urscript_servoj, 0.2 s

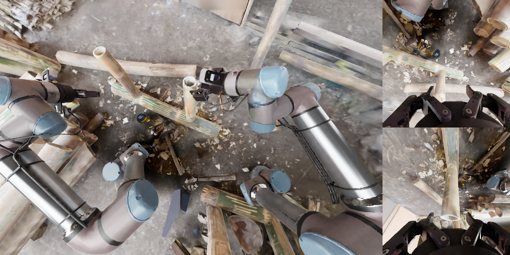R joints 117 -98 97 -133 -66 -22, 400 9 481, 38 66 -65, -86 50 1, 88. L joints -45 -55 -109 -87 70 43, 377 530 406, 47 -3 -88, 1 100 -2, 88. Camera 82 7 969, 25 3 -97, 5 -100 -2
servoj([2.0458, -1.7135, 1.6919, -2.3230, -1.1466, -0.3798]) # right
rq_move(0) # right
servoj([-0.7778, -0.9517, -1.9068, -1.5190, 1.2166, 0.7536]) # left
rq_move(0) # left

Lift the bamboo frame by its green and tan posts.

servoj([2.1025, -1.6131, 1.6944, -2.4432, -1.1848, -0.3373]) # right
